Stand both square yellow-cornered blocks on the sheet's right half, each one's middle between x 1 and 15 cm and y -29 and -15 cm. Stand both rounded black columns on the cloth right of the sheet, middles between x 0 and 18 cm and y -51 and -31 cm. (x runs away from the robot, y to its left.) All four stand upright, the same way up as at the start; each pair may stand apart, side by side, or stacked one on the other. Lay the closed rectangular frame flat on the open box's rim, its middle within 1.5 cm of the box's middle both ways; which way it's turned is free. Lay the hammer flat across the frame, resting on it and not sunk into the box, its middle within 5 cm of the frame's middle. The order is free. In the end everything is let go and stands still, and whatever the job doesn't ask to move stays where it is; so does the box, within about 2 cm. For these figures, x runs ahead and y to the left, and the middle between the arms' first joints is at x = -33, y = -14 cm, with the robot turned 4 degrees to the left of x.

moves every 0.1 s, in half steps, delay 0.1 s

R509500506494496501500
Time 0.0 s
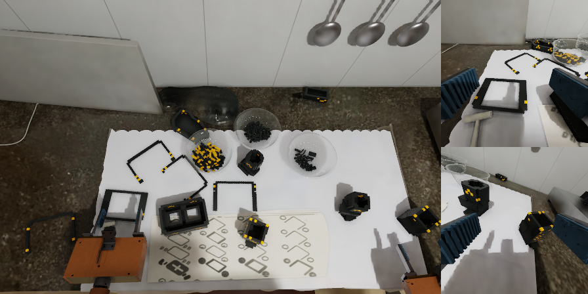C568 R627675256498537593595473513088e650655112 L432675276497538592600502502088e433668131

R511502510486490504500 L501492502
R516500514485490502500 L503492501
R514498515488490503500 L503496501
R514498515488488503500 L501496502
R516500514485488502500 L500496500
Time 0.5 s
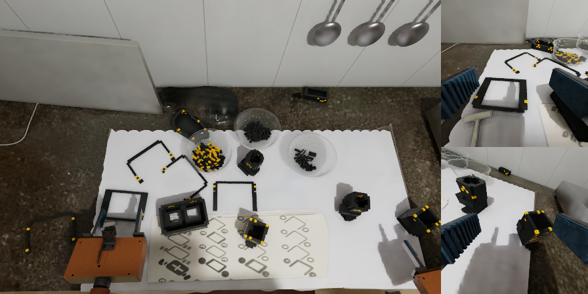C568 R631675260490547588595478523088e666653122 L432675276497539592600502502088e433668131

R516500514485490502500
R516500514486490504500
R515502512486488504500
R515502512487490501500
R509502506493494500500
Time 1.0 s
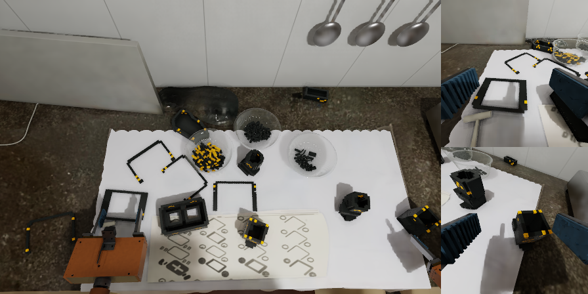C568 R637675264480558579593485534088e683647134 L432675276497538592600502502088e433668131

R506500506494494501500
R506504506488492503500
R507502507489492502500
R506502506492494502500
R505504504492494502500
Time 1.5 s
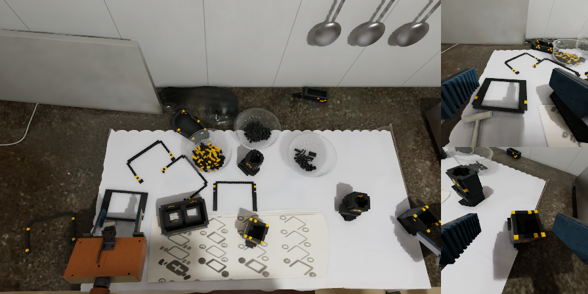C568 R640675267475564573591489541088e690643142 L432675276497538592600502502088e433668131

R505504504491494501500
R505504504491494501500
R502502503494494501500
R501502502495496503500
R501504502494496501500
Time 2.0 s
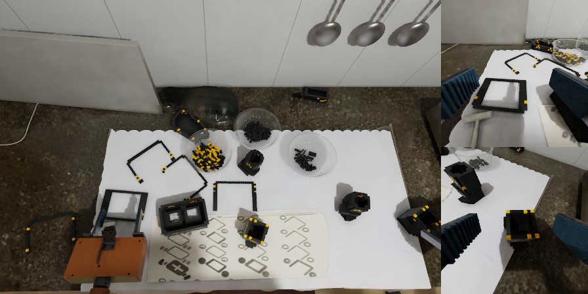C568 R642675268471568567589493545088e694641148 L432675276497538592600502502088e433668131

R500506500496496500500
R498504501497496502500
R500504500494496501500
hold
R497504499497498502500
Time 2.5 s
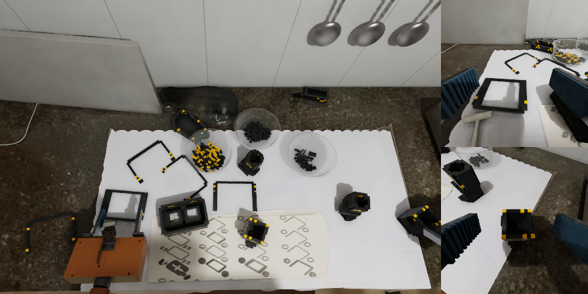C568 R644675270469570564588496548088e695639151 L432675276497538592600502502088e433668131

R497506499495496503500
R498504501496496500500
R497504499496496500500
R497504499496496500500
R500504500496496500500
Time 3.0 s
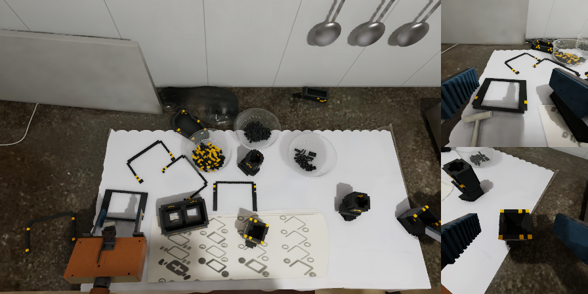C568 R645675270467572561587498550088e696639153 L432675276497538592600502502088e433668131

R498504501495496503500
R497504499
R495504496
R494506494
R492506495
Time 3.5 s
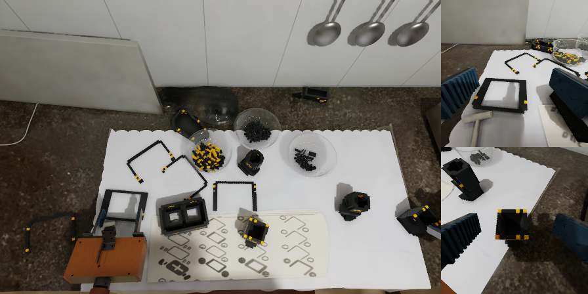C568 R646675271465573559586500551088e696639155 L432675276497538592600502502088e433668131

R493504497
R492504495
R495504496
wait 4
R496510500499500498492
R490520499499500498492
R489522502500500500494
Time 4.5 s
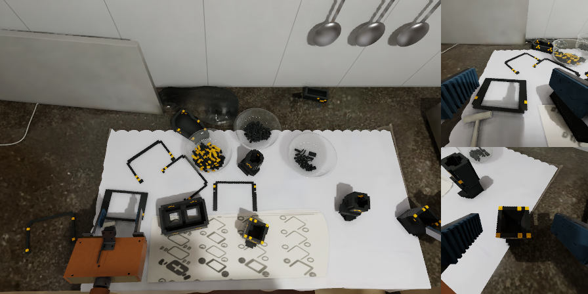C568 R645677271466574558586499552083e696639155 L432675276497538592600502502088e433668131

R491522505
R493524507
R494524509
R494524509
R494522509
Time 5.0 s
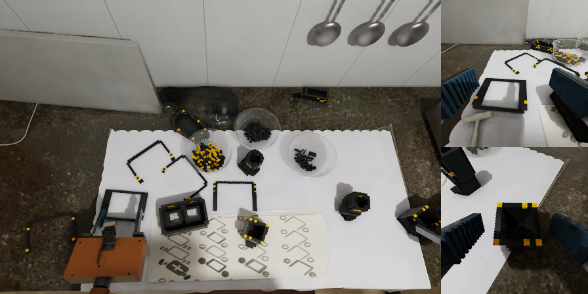C568 R643683272466574558586499551080e693642156 L432675276497538592600502502088e433668131

R494522509
R494524509
R496514505498500501460
R498502501498500501460
R498498501500500500460
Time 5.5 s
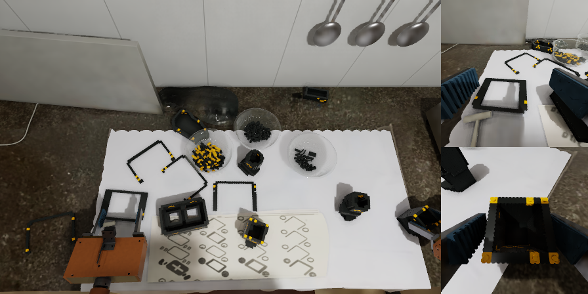C568 R642688274466574557586500552063e690645157 L432675276497538592600502502088e433668131

R500500500500500500460
R500500500500500500460
R500500500500500500460
R500500500500500500460
R500490500
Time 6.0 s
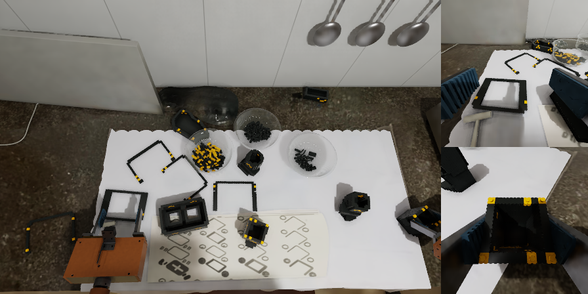C568 R642688274466575557586500552054e691645157 L432675276497538592600502502088e433668131

R500480500
R501476502
R501476502
R498476501
R498476501
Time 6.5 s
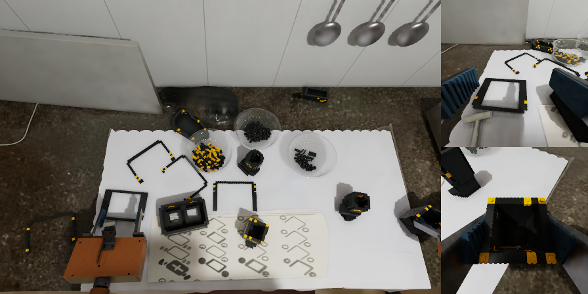C568 R641683274465575557586500552054e691644159 L432675276497538592600502502088e433668131

R497476499
R497474499
R497474499
R496476500
R496478500
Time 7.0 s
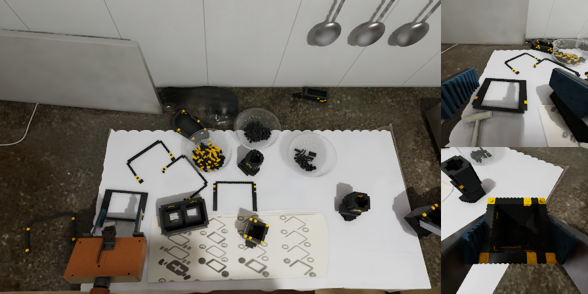C568 R641677274465574557586500552054e693643161 L432675276497538592600502502088e433668131

R494478499
R492476498
R493476500
R493476500
R492478498
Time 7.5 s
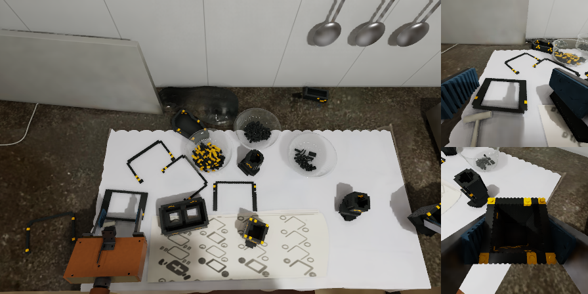C568 R639671273465574557586500552054e693642163 L432675276497538592600502502088e433668131

R496488500
R500496500
hold
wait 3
R466514495498496501490e487514506
R380542477494486501490e451546528
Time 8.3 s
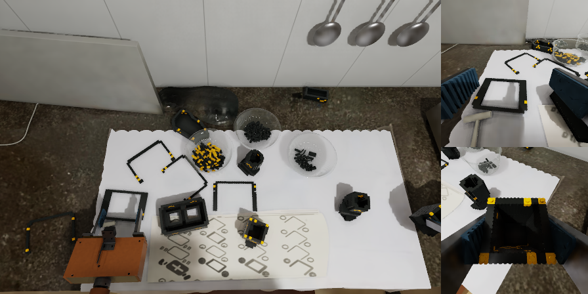C568 R637669273465574557586500552054e691643165 L432675276497538592600502502088e433668131

R285558452492474502490e406576553
R226542432497466502490e375586568
R219508421504464502490e362574573
R265480426509468504490e377552564
R354476449509480504490e419528540
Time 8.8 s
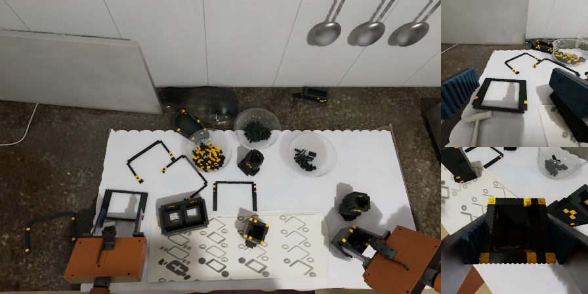C568 R578678257452576545570502572054e668659178 L432675276497538592600502502088e433668131

R442486479504492502490e467510515
R488496496
hold
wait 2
R497510499
R494520499
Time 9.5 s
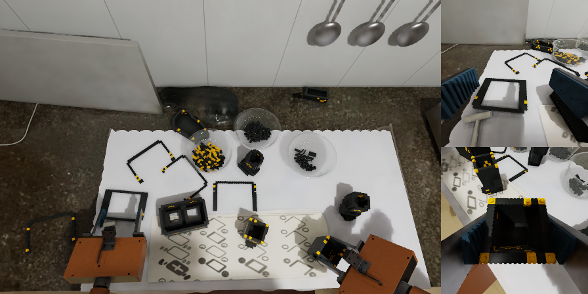C568 R565676253448574544565500576054e658662183 L432675276497538592600502502088e433668131

R494524499
R493526497
R495526496
R496524498
R499524498
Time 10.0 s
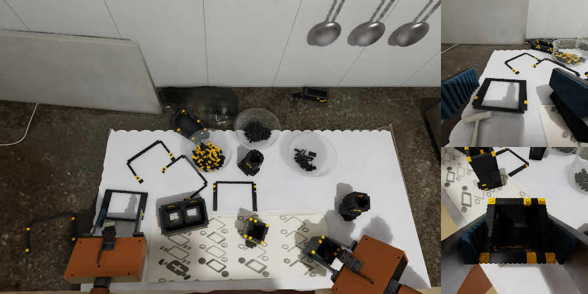C568 R564682253449574544565500576054e658663179 L432675276497538592600502502088e433668131

R499524498
R499520498
R500514500
R500508500500500500519
R501502497500500500519
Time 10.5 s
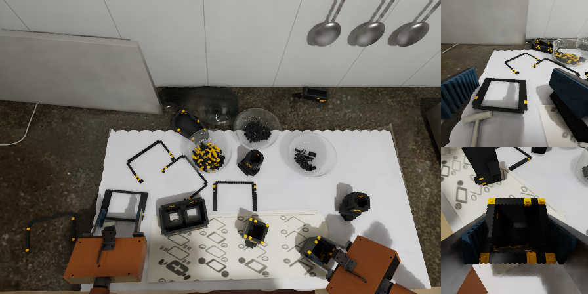C568 R563687253448573544565501576055e659664177 L432675276497538592600502502088e433668131

R500500500500500500515
hold
hold
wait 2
R502490499500500500506
R503480498500500500506
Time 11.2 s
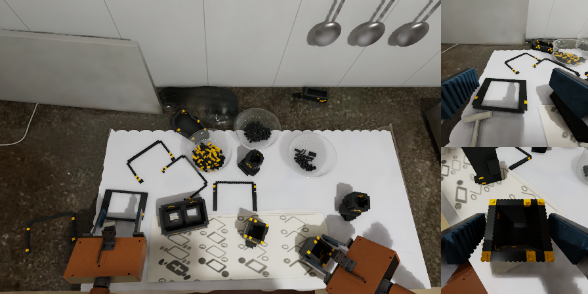C568 R563687252449574544565501576073e658664177 L432675276497538592600502502088e433668131

R503476498500500500507
R502474499500500500505
R503474501500500500508
R503476501500500500506
R504476500
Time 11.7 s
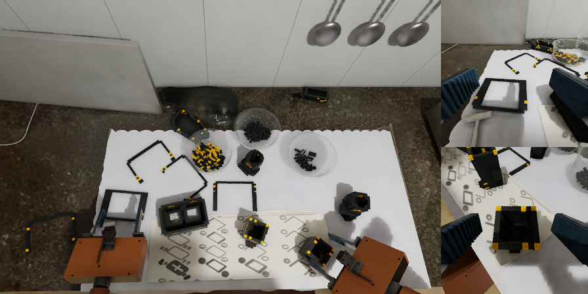C568 R564681252449574544565500576086e658663180 L432675276497538592600502502088e433668131

R504474500
R504474502
R504476502
R504486502
R501496502
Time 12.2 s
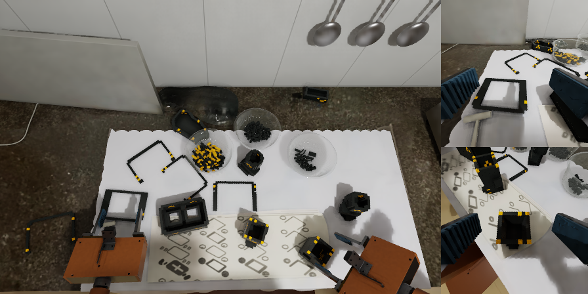C568 R565675252449574544565500576087e658662183 L432675276497538592600502502088e433668131

hold
hold
R507502512499506498500e497502502
R524508544497522495500e480504513
R547510577493544493500e458506528
R563506595489560493500e441506541
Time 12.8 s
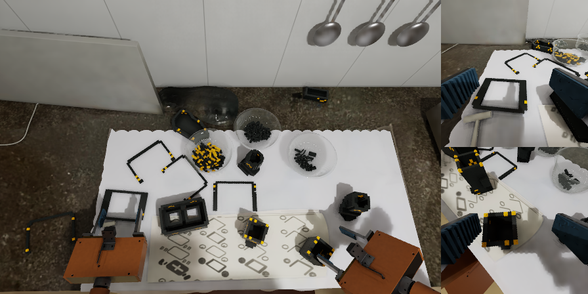C568 R570676258457577548575500567087e655662186 L432675276497538592600502502088e433668131

R577504598487572494500e431504547
R581498586486580497500e423500550
R578494565487578498500e425496546
R561492542488568500500e433494539
R543492525491554501500e446492531
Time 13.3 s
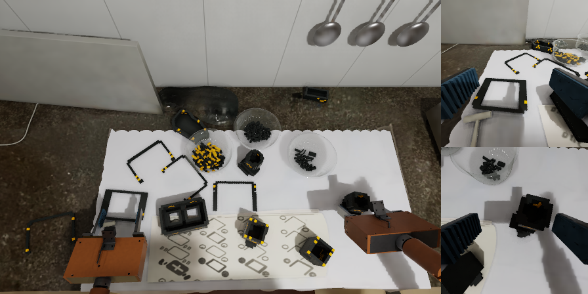C568 R593677280499585553600500502087e638663197 L432675276497538592600502502088e433668131

R522494512497532502500e468494517
R505496504498510501500e489498505
hold
hold
hold
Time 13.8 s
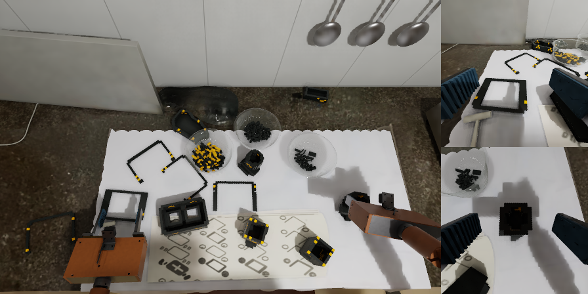C568 R598676282509586550598500481087e631662201 L432675276497538592600502502088e433668131

hold
R499510503500500500491
R500522504503498501491
R500526504500498500493
R500524504
R501522506
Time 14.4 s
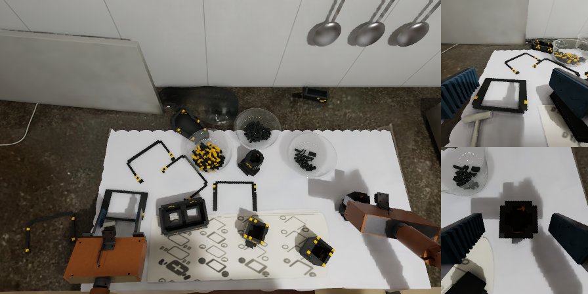C568 R597680284508586550598501482078e631663199 L432675276497538592600502502088e433668131

R501524506
R501524506
R501524506
R502514503
R502512503
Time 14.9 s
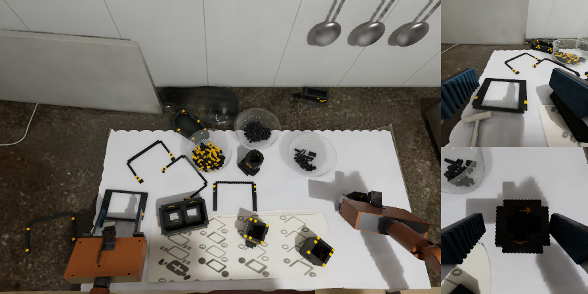C568 R597685286508586550598501482077e632663197 L432675276497538592600502502088e433668131

R501516506
R502516503
R503508501500502500460
R500502500500502500460
R500500500500500500460
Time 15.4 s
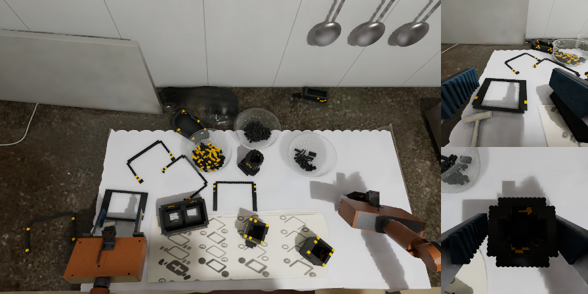C568 R598688286509586550598501482061e632664196 L432675276497538592600502502088e433668131

R500500500500500500460
R500500500500500500460
R500500500500500500460
R500500500500500500460
R500488500
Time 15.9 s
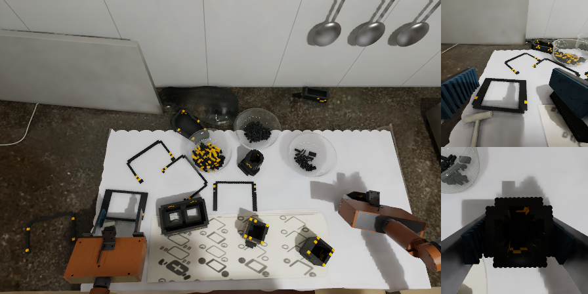C568 R598688287509586550598501482054e632664196 L432675276497538592600502502088e433668131

R502476499
R500474500
R500472500
R503474498
R503472498
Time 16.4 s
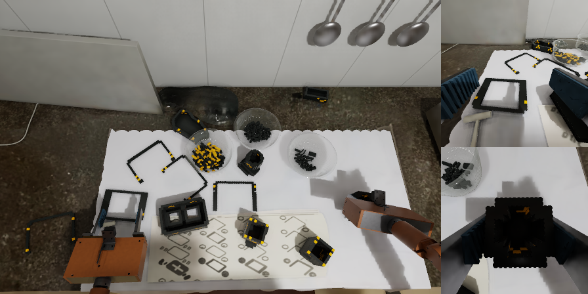C568 R599683286510586550598500481054e632663198 L432675276497538592600502502088e433668131

R502484499
R499496503
hold
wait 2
R529502478e531506478
R590504426501500502490e599512432
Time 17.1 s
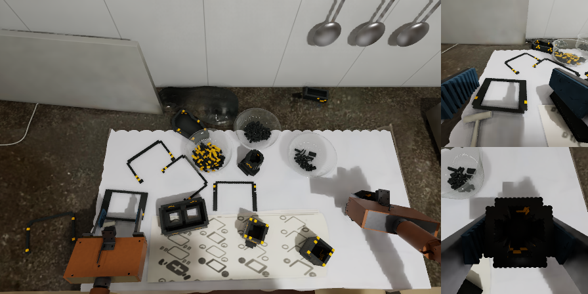C568 R599680285509586550598501482054e635662198 L432675276497538592600502502088e433668131

R630502383500498500490e643506396
R604498398500496496490e617496412
R547500455e550496460
R512502493
hold
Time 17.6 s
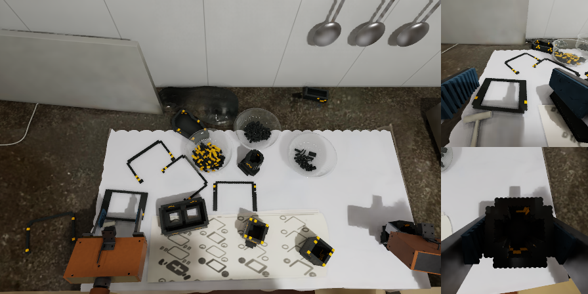C568 R620680266508586551599500484054e656663182 L432675276497538592600502502088e433668131

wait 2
R501508497
R504518495
R504524495498502501490
R504522495
R502520496
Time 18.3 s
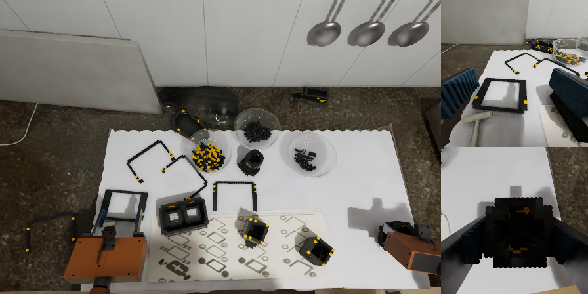C568 R620683265508586550599501484054e656664180 L432675276497538592600502502088e433668131

R501520497
R501518497
R502514499
R500508500500500500519
R500502500500500500519
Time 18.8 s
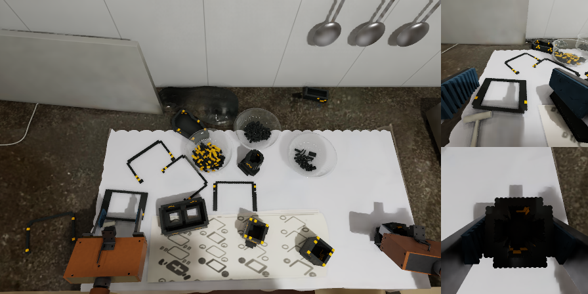C568 R620687265508586550599501484055e657664176 L432675276497538592600502502088e433668131

R500500500500500500515
hold
hold
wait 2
R501490497500500500506
R500480496500500500506
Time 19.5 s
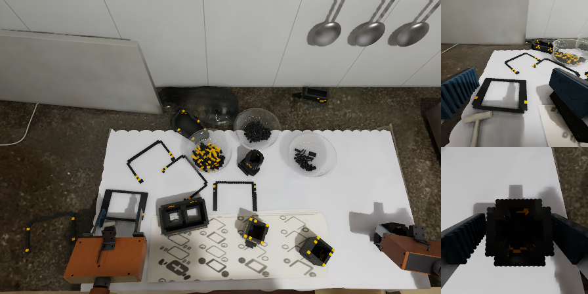C568 R620687265508586550599501484073e657664176 L432675276497538592600502502088e433668131

R499476498500500500507
R499474498500500500505
R499474498500500500508
R497476499500500500506
R496476498
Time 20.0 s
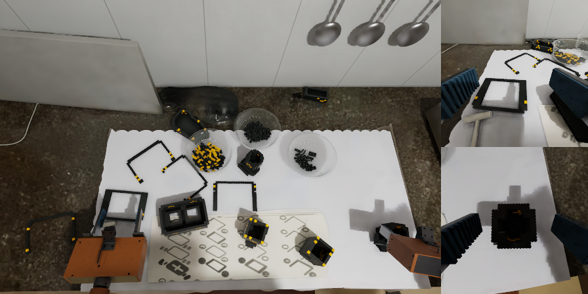C568 R621681264509586550599500483086e657663180 L432675276497538592600502502088e433668131

R496474498
R494474499
R494476499
R497486499
R498496501
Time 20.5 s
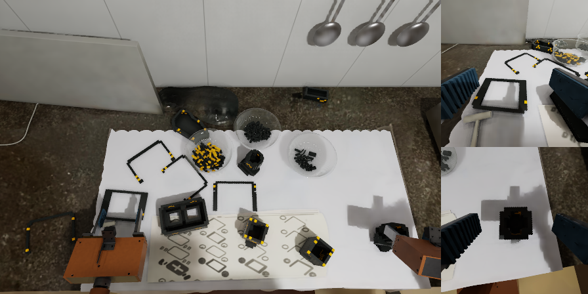C568 R620675263509586550598500483087e655662185 L432675276497538592600502502088e433668131

hold
hold
R476502507498490501500e494500509
R408504526498464504500e475496536
R328504540497434507500e452490572
R268498539497410507500e432478600
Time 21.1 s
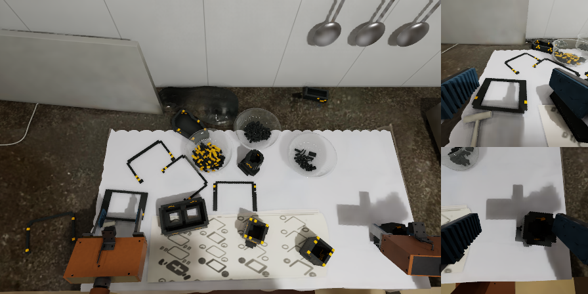C568 R605676266497587549600502503087e651661191 L432675276497538592600502502088e433668131

R239486522500398504500e419464616
R237476500504396502500e412450620
R266474482507404500500e414440612
R313480474508420498500e424436594
R366482477507440496500e441444572
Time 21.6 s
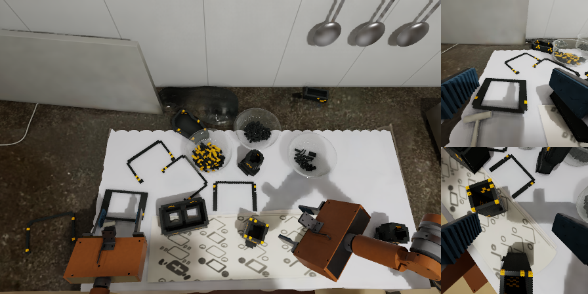C568 R539672267457586527558503582087e632651218 L432675276497538592600502502088e433668131

R425490485505464497500e464464541
R474494495503488501500e488486515
R496498500
hold
hold
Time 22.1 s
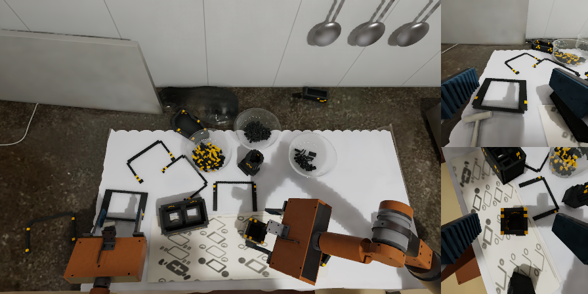C568 R524670264452586519537501593087e624644227 L432675276497538592600502502088e433668131

hold
R499512498
R499522498499498498500
R498526497499498498495
R496526498500498500495
R496526498500498500494
R499526498
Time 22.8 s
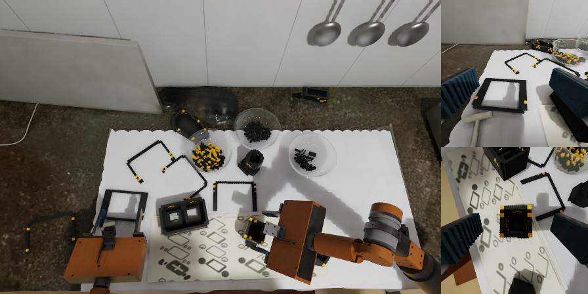C568 R523675263452586518536501593083e624646225 L432675276497538592600502502088e433668131

R497524499
R496524500
R494526501
R494526501
R493524500
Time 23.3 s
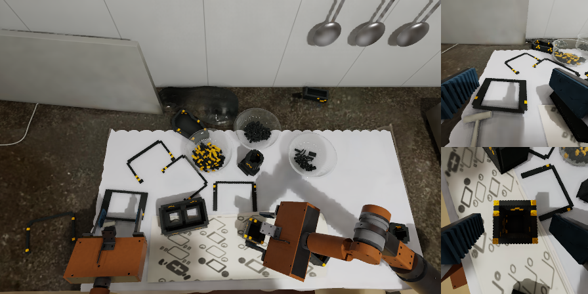C568 R522682264452586518536500593080e624648223 L432675276497538592600502502088e433668131

R492524502
R496514500
R496512500
R494516501
R496516500
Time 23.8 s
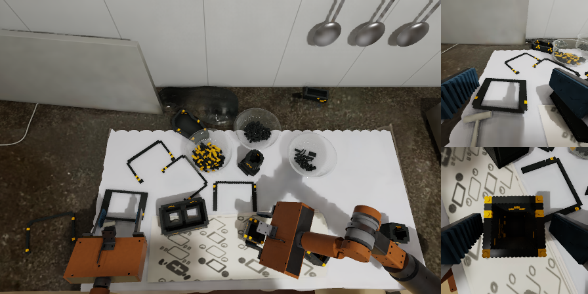C568 R521687265453586518536500593080e624649221 L432675276497538592600502502088e433668131

R497508499500498500460
R500500500500498500460
R500500500500500500460
R500500500500500500460e492504495
R500500500500500500460
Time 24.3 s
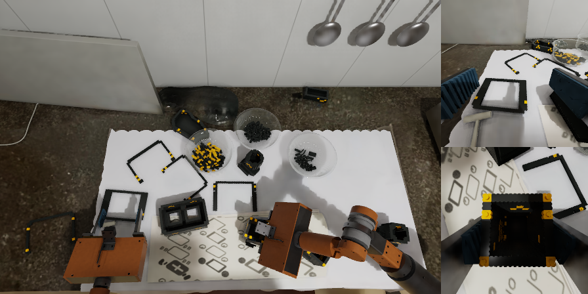C568 R521689265453586518536500593054e624650221 L432675276497538592600502502088e433668131

R499500498500500500460
R500500500500500500460
R500490500
R500478500
R501474502
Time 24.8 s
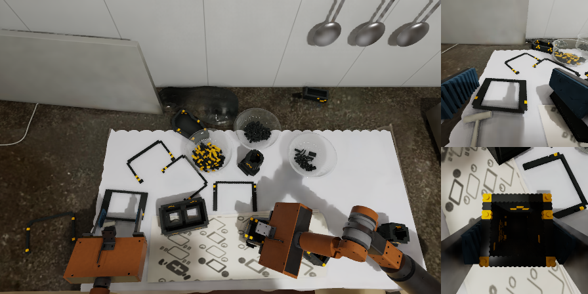C568 R521688265453587518536500593054e623650221 L432675276497538592600502502088e433668131

R502472503
R503472501
R506472501
R504484502
R501496502
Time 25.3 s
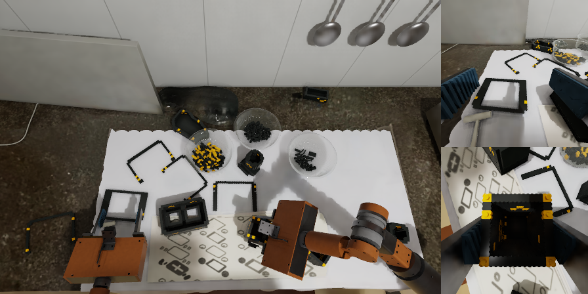C568 R522681265453586518535500594054e623648223 L432675276497538592600502502088e433668131

hold
hold
R529502506500504500490e518512487
R604510516498516501490e565534453
R662518520500526500490e599548425
R641518512502522499490e585536431
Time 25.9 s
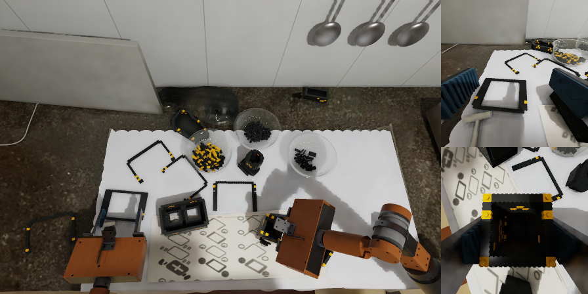C568 R535681267453586521543501590054e629651218 L432675276497538592600502502088e433668131

R565514502499508498490e538516467
R513506499
hold
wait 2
R503508501
R503516501
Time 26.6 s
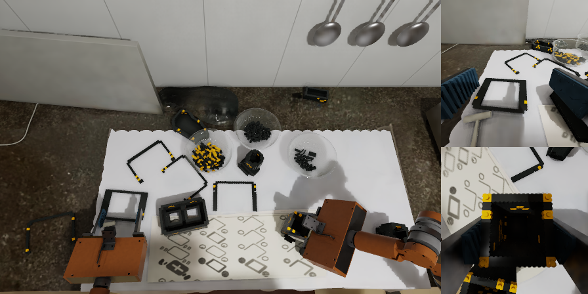C568 R550684268456586525549500587054e639656210 L432675276497538592600502502088e433668131

R502518499
R502518499501500502490
R502514499
R502512499
R502508499500500500519
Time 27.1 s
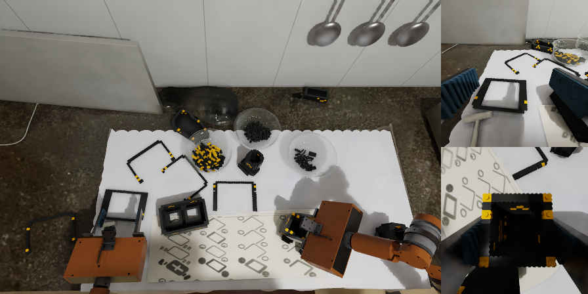C568 R549687268455586525548500588054e640657208 L432675276497538592600502502088e433668131

R502502499500500500519
R500500500500500500515
hold
hold
hold
